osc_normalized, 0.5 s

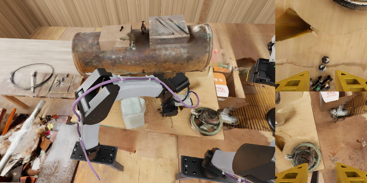R 254 -350 297, 43 -10 -90, -20 -98 1, 29. L 237 -97 50, 7 -29 -96, -98 -20 -1, 27. Camera -90 -20 694, 54 14 -83, 14 -99 -7

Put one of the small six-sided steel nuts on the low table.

[0.000, 0.000, 0.000, 0.000, 0.000, 0.000, 0.38, -0.022, 0.020, -0.103, 0.050, 0.042, 0.026, 0.41]
